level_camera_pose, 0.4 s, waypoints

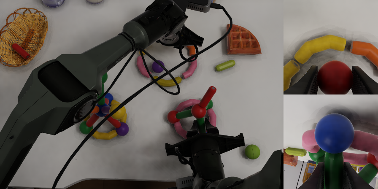R 132 753 209, 6 63 77, -97 20 -10, 17. L 68 760 444, 11 94 32, 94 1 -33, 33. Camera 805, -1 93 36, 100 1 0
R533688302506563577403520490017 L517690361511594532594501467033

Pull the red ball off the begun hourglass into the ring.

R533688302506564577403521490005 L518693362511593534595500467021
